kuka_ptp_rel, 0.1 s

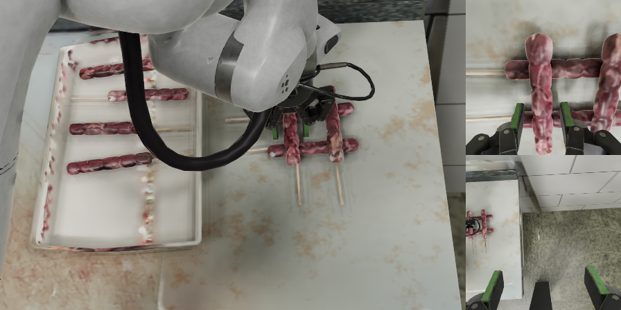R joints -3 -63 -8 -160 -3 126 -5, 350 -315 551, 48 1 -88, 0 -100 -1, 91. L joints -22 46 -1 -120 3 165 -29, 500 42 33, -1 0 -100, 8 -100 0, 45. Camera -8 5 856, 48 14 -86, 6 -99 -12

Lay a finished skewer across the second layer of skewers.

L: PTP_REL {A1 1.14, A2 -2.21, A3 -0.48, A4 -1.56, A5 0.87, A6 -0.50, A7 2.14}
L: GRIP(44.0)
